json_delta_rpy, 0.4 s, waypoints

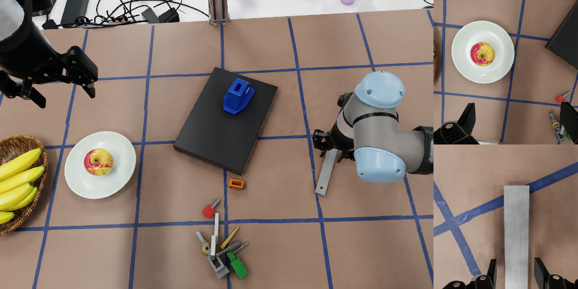R 483 -298 21, 0 0 -100, -39 -92 0, 44. L 477 266 356, -1 -4 -100, 15 -99 4, 89. Camera 171 -20 808, 41 4 -91, -2 -100 -5

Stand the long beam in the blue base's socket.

{"right": {"position": {"x": -0.5, "y": -0.3, "z": -6.9}, "rotation": {"roll": 0.0, "pitch": 0.2, "yaw": -0.1}, "grip": 0.45}}
